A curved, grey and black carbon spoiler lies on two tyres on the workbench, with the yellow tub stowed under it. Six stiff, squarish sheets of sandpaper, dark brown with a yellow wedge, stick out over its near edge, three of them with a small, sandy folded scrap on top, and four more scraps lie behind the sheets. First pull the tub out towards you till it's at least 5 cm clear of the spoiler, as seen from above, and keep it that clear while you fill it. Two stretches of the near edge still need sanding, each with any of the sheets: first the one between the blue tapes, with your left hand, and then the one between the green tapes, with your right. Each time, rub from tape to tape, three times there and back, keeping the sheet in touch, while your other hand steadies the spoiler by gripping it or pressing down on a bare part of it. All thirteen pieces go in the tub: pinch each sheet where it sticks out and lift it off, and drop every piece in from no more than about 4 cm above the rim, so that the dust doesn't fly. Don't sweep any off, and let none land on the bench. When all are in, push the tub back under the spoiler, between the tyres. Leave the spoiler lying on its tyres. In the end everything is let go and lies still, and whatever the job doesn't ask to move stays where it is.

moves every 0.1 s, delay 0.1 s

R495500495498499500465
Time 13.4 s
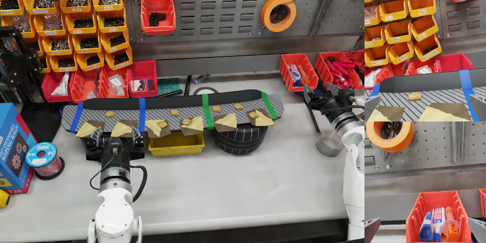C550 R615668433480500598598510520083e617704291 L454660379486509599598515512082e469698241

R490500489496498499465
R478498476492497499477
R468499466488495498495
R458495456486493498500
R456495452485493497500
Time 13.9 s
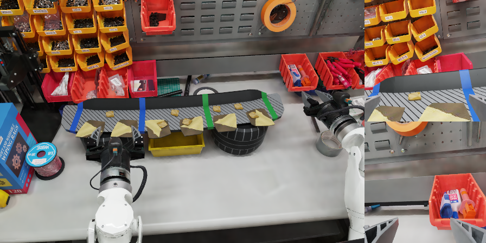C550 R606670422475516596597512523049e619704290 L454660379486509599598515512082e469698241

R453494451485493497500
R451508443478492493500e604449509
R437517429472489492500e591440521
R430523417467487489500e571436534
R426528408464486488500e560427544
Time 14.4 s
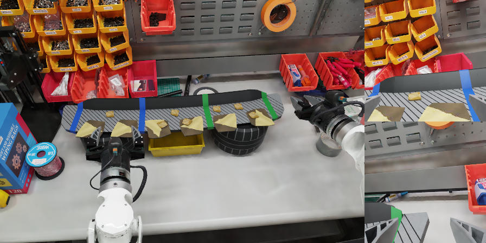C550 R588662408466528590594519529049e638694294 L454660379486509599598515512082e469698241

R424532400462486486500e549419553
R424539402461490490500e529427555
R427546406462496494500e515433554
R431554426466507504500e492460545
R437551453474517514500e472490531
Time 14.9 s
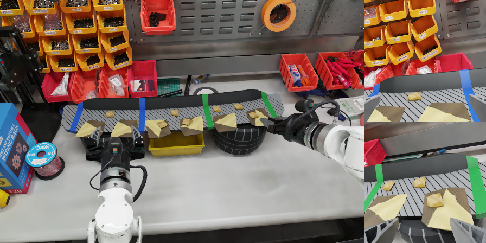C550 R562666386458553574590534527049e645680307 L454660379486509599598515512082e469698241

R436542480484524525500
R438534496490527530500
R440536499489527531500e442535496
R440537500489528531500e438531490
R442534502489527529500
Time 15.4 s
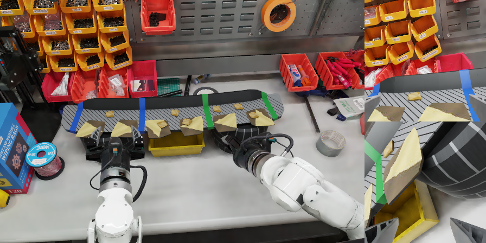C550 R532684381467552579562575476049e622688312 L454660379486509599598515512082e469698241

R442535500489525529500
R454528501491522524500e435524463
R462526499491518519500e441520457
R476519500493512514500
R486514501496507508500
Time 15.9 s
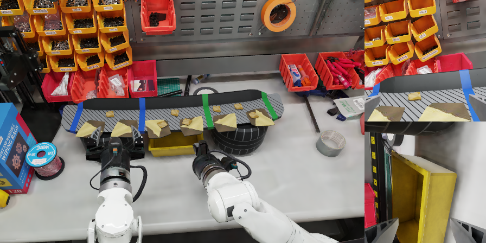C550 R508697382476552582508585449049e591700298 L454660379486509599598515512082e469698241

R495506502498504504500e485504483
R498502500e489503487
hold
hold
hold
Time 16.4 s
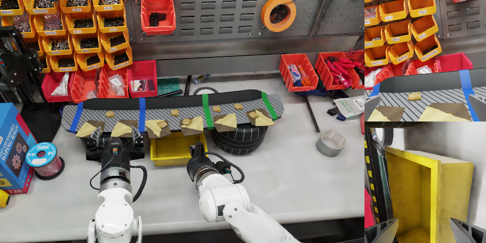C550 R507698382477552582503585447049e586701293 L454660379486509599598515512082e469698241

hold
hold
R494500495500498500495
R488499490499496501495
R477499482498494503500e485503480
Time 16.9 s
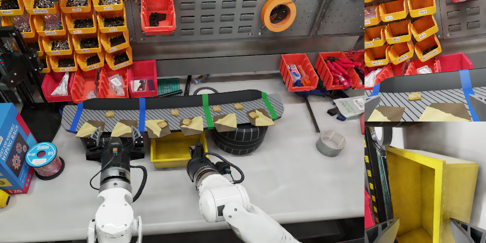C550 R506699381476553581504584446046e585701292 L454660379486509599598515512082e469698241

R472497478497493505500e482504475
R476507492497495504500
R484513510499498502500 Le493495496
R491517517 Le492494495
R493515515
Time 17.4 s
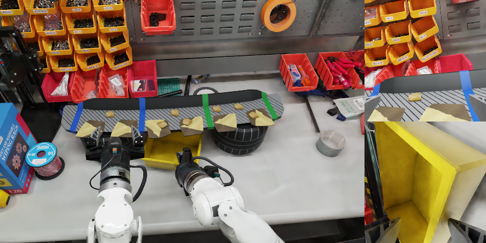C550 R495701378467554578504583444044e580701287 L454659379486509599598514513082e469698240

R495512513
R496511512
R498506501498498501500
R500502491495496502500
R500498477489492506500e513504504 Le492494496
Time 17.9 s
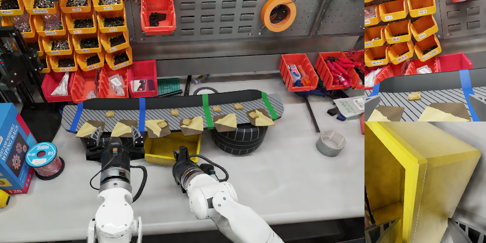C550 R493707381464556575505581441044e581701288 L454660379486509599598515512082e467697240

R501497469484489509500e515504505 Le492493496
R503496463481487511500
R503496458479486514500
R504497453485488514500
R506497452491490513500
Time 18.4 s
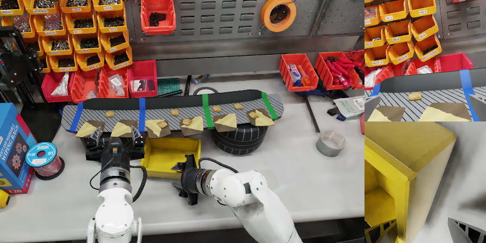C550 R493705361438564544506560420044e588704284 L454660379486509599598515512082e466695239

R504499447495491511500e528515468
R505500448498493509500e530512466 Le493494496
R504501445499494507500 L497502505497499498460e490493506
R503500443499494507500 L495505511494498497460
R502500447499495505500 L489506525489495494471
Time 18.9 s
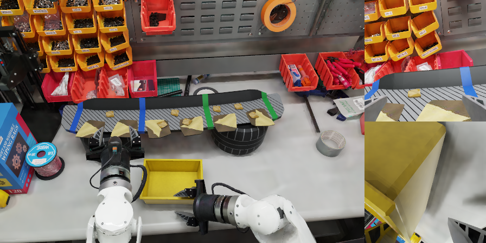C550 R495704336423554534506558419044e599709269 L453662380485514598598513513050e463694242

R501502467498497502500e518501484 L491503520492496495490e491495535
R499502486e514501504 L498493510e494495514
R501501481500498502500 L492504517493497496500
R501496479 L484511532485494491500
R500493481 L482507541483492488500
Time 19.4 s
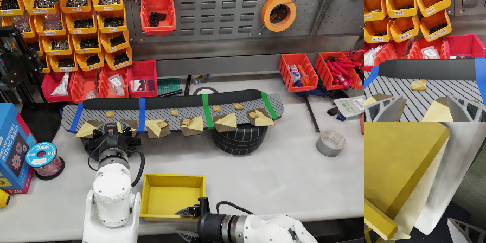C550 R495704326420552531506558419045e606710263 L450665389481530594598506517041e460691256

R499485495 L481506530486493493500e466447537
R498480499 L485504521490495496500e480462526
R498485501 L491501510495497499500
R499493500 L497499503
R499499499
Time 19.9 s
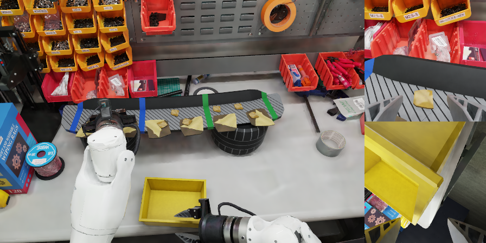C550 R495699323420552530506557418044e605710264 L445667400478547586597500525041e450675271

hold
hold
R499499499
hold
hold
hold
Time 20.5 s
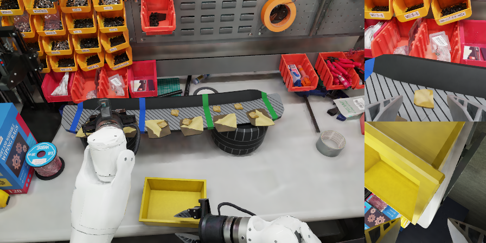C550 R495699323420552530507557418044e604710266 L445667400478547585597500525041e450674271

hold
R500491500 L498506506
R500482501 L496512512
R501472507503499498500 L495519517500501500500e491487499
R503468512506499496500 L494521519e490484499
R507471527513499491500e496487567 L494519511
R511479538519497485500e516471593 L498514505
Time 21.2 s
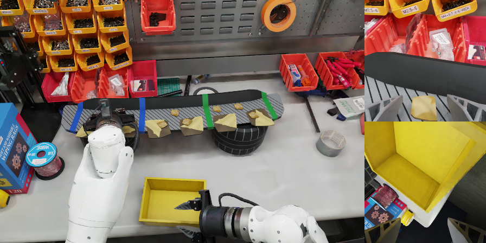C550 R497687327423555532512562422044e602703284 L442675407479547586597500524041e447670271

R517482556526497478500 L499506502500500500475
R520479565531497474500 L499503501499500500475e492487496
R523476572534497472500 L499502500499500500486e491485496
R523475572534497472500 L499503499499500501493
R522477568533497472500 L500495498500500500493
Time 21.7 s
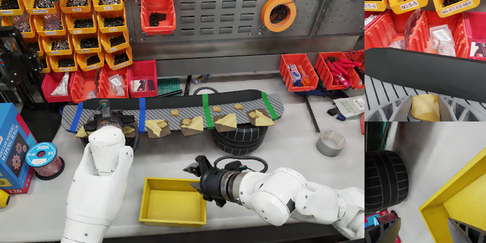C550 R505679353443562554544579457044e613677324 L442676408479547586597500524024e445667271

R522478566532497473500e510443522 L501486497500500500493
R525481565528497470500e508445516 L505482492500504500490e489482491
R529484565525497466500 L510480487501507500490e484475481
R533487561519498461500 L516489473501513501490
R537491557514500458500 L528498463500520500490
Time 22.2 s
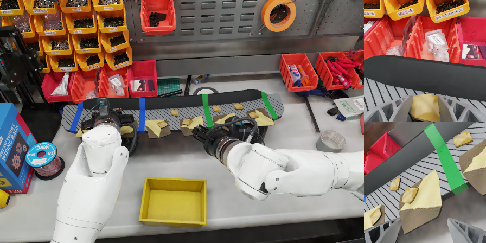C550 R517671385470553580585553497044e616650334 L445670403486547587599500516023e442659265

R532491547511501464500e487451503 L532504452499525501490
R528492540510502470500e488460501 L536503447500527501490
R519494527507501480500 L537514446499527501490
R512497517504500488500 L537526448497526502490
R506499508501500494500e497481498 L536539451497523501490
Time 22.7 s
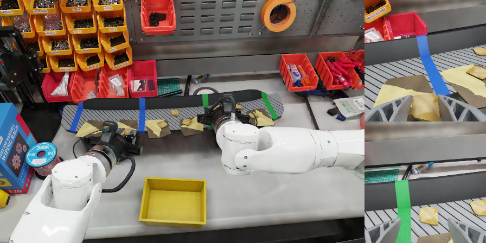C550 R530668404497548588600503502044e611632335 L464670380526545585595500470023e437629239

R502500503e497478497 L535540455498522500490
R501496502 L536542456498522500490
R501498502 L535539458499521500490
Re498484497 L532534461499519499490
Re498479496 L530531465499518499490
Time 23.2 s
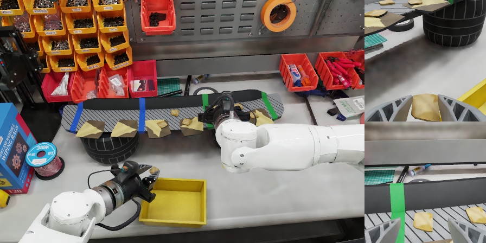C550 R530669405498548587600500502044e610626335 L485690356560547565573501432023e439621236

R501496502 L520521476499512499490
L512513486499507499490
L504505494
Re498486496 L501501498
Re499486497
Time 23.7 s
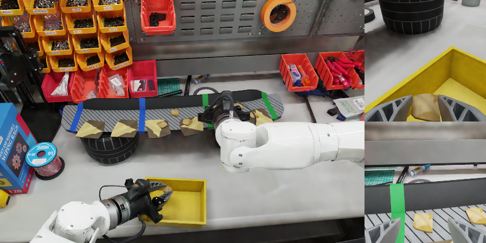C550 R530668405498548588600500502044e609622334 L491697349568547556564500423023e438623237

R502498501
hold
hold
hold
hold
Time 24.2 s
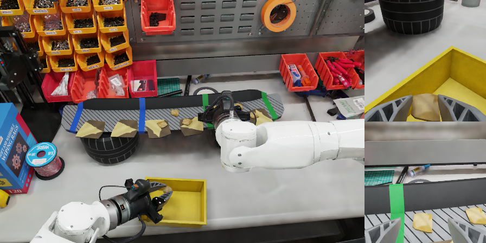C550 R531668405499547588600500502044e609619333 L491697349568547556564500423023e438623237

hold
hold
hold
R499506506 L500500500500500500517
R498513512500499500500 L500500500500500500517
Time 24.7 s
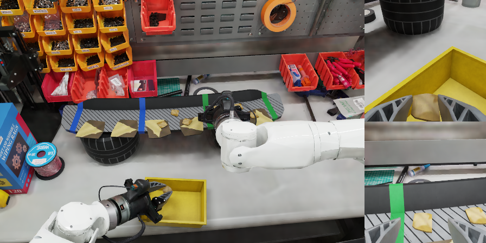C550 R530668406498547588600500502044e609619333 L491697349568547556564500423027e438623237

R500519518 L500492500500500500513
R500522520500499500500e497503501 L500485500
R501518514e496499500 L500476508500498500500
R502512507 L500471516500496500500
R500505503500500500472 L501466533501493501500
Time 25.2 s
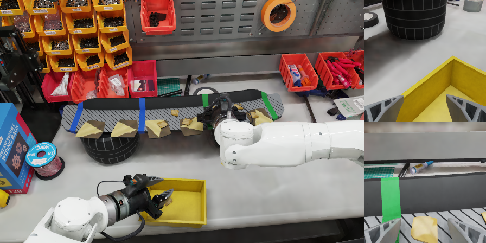C550 R530676413497547588600500504044e608621334 L491690351567547557565499424039e438623237

R500502501500500500472 L501465546502489501500
R502502500500500499483 L503462554503488500500
R502502500500500499493e497491498 L503462555502488500500
R502493499500500500493e498486496 L503464560502488499500
R502484497500500499493 L503466563503488499500
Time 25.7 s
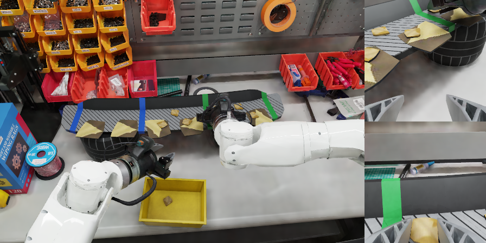C550 R530676413496547588600501504024e608619333 L491676374553550569579500439039e436641245

R499482488500496500490 L503474561503489498500
R496484479500493501490 L503482557502491499500
R493492459500485500504 L502492540501494500500
R490497444500478500500 L501494526501496500500
R487505435500475500490 L499498512
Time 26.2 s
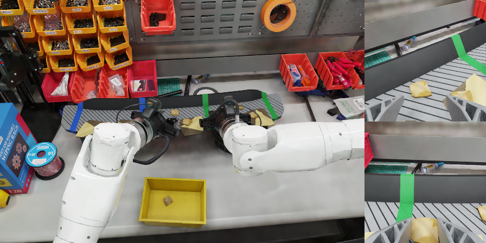C550 R528671401483547587598500519024e615615331 L492668399543547577588500452039e443662270

R484511433500475500490 L500500504e496490500
R477524437500477500504 Le494487496
R473533443500480500500e503520506 L497502501
R470541445498482499490e493525510
R469543445498482499490
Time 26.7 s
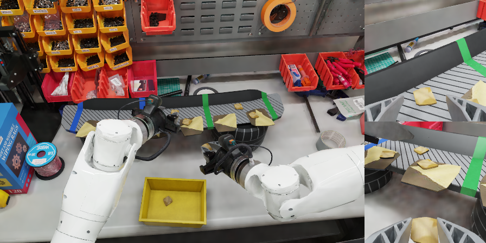C550 R516682369449546572581500558024e625618330 L492667401541547578588501453039e442659271

R469539449499482500504 Le496490497
R473539452498484499500 Le495488497
R482528466498489499490 L497501500
R488518477499493499490e493514504
R495508491500497500504e498510502
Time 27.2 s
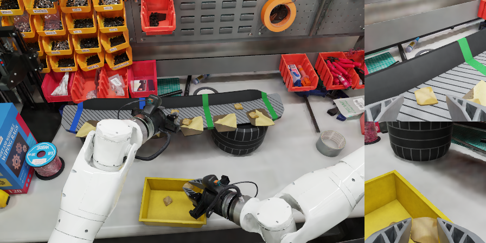C550 R504696350433547558565499576024e619626333 L492667401541547578588501453039e442657271

R498504496
R499500500500500500490
hold
R500501500500500500504
hold
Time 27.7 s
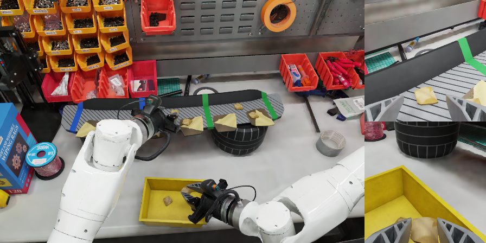C550 R503697348433547557565500576024e619628334 L492668401541547578588500453039e441657270

R500500501500500500490
hold
R500500500500500500504
hold
R500500500500500500490
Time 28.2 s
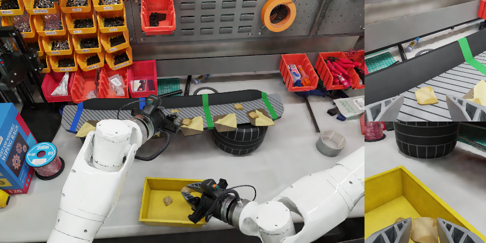C550 R503697349433547557565500576024e619628334 L492667401541547578588500453039e442657271

R500500500500500500517 L503506505500499500500
R500500500500500500518 L506512511500497500500
R508496500500500500513 L511519515499497499500
R517493501 L512522516499497499500
R534485504 L508518510e504502507
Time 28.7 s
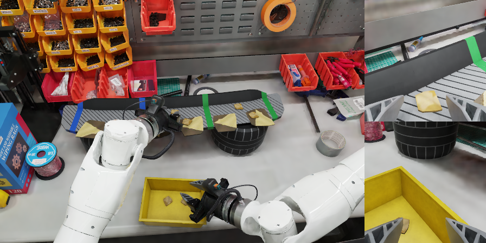C550 R506695349433547557565500576040e624626332 L494673407537547580591500458039e443659274

R546478506 L506514504e500497502
R543473521500506500500 L501507501500500501477
R534473534500511500500e534498482 L500503500500500501477
R528468547501515501500e521500488 L499502499499500500486
R528466555501518501500 L500502499499500500492
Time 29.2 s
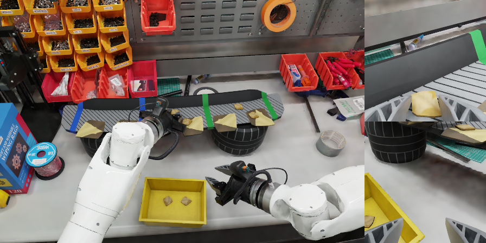C550 R524685359439548563572500569040e641622324 L496676408537546580591500458025e444659275

R527465559501518501500 L500495498499500500492
R527465560501518501500 L500488497500500501492
R531472561501518500500e501502500 L500483489500502500490e493486493
R532478562501517500500e500507502 L500481482501504500490e490483485
R532488558500515501500 L498489465501507501490
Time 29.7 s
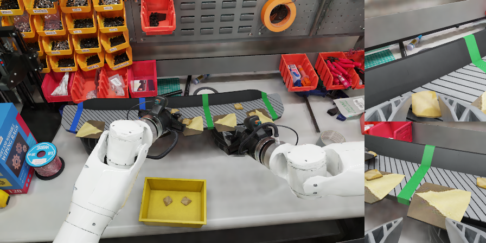C550 R538671387462547579590500544040e644620322 L495672405538547579590500457025e442656272

R532492556500514501500 L500497450500511500490
R523496540500510500500 L497507441500512500490
R515498526500507500500 L496512438500513500490
R506501510 L497525440499512501490
R503502503 L496534444499511501490
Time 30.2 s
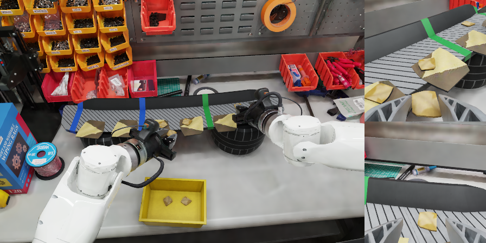C550 R550667408476546585596501527040e643621323 L493672379553546572580501440025e436643250

R500502500 L497543445497511500490
L495546446497510500490
L495542450498509500490
L496540452498509500490
L498528466498507500490
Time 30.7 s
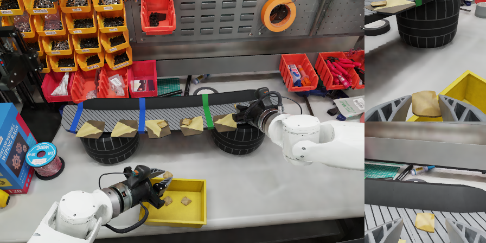C550 R550668408476547585596501526040e642621324 L491690354565546561568501426025e438628234

L498520478498504500490
L499508490e501492500
L499504495e501494501
hold
hold
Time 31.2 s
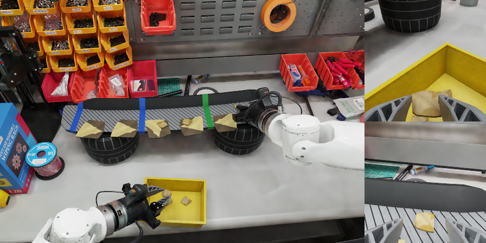C550 R550668408477547585597501526040e642621324 L490696345568547556564500423025e439625233

hold
R498506506 L501499501500500500516
R497513512500499500500 L501499501500500500516
R496519517 L501493500500500500512
R496521519500499500500 L501486500
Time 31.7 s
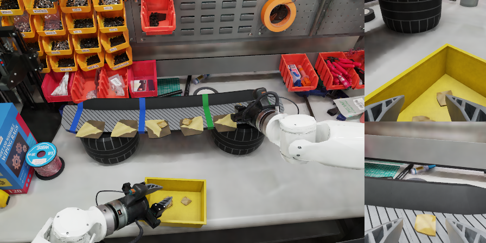C550 R549671411476547585596500527040e641622325 L490696346568547556564500423038e439624233

R496517513 L502477506501498500500
R499513507 L504473513501496500500
R499505502500499500476 L509474528501490500500
R500503500500499499476 L513475540501485501500
R501503500499500499486 L521473547501483500500
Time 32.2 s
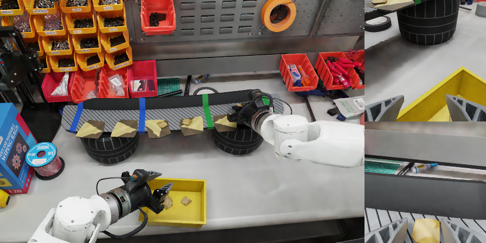C550 R547676416474546585596500529024e639625326 L491685356558548566575500434039e439627235

R502503500499501499493 L523470551501482500500
R502494498500500500493 L524468552502482500500
R502485496500500500493 L524466553502482500500
R498482486500497500490 L522469547502484499500
R493480477501495501490e512500493 L520470543503486499500
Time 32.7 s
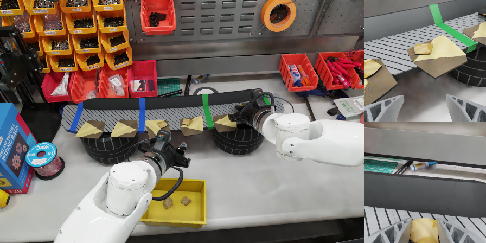C550 R549674414475548584596500529024e640624325 L499674380533549581592500462039e436645250

R489490458500490501504e521506489 L512480530502490500500
R485496443500486501500 L510486519501495499500
R479503435500484500490 L503494509
R474505434501484500490 L502497503
R466514440501486500504e500513503
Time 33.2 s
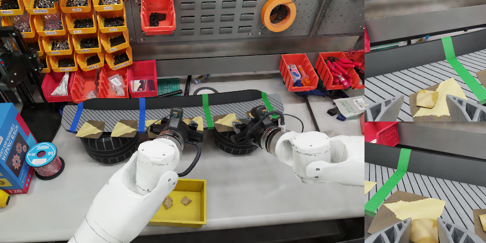C550 R542672390459548578588500547024e648626321 L503667391523547585597500474039e441657268

R460523446500487500500e487517513
R455529448499488501500 Le498492500
R456528449500489501490 Le497491500
R456530449499488500490
R456530449499488500504
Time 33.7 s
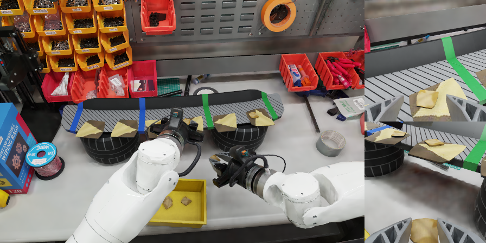C550 R519686362442547567575500566024e638634328 L503667391523547585597500474039e440655268

R459528453500490500500e462525516
R461528454499490500500e462528513
R471520467499493500490
R482512480500495500490 Le498492499
R492504492500498500504 Le498492499
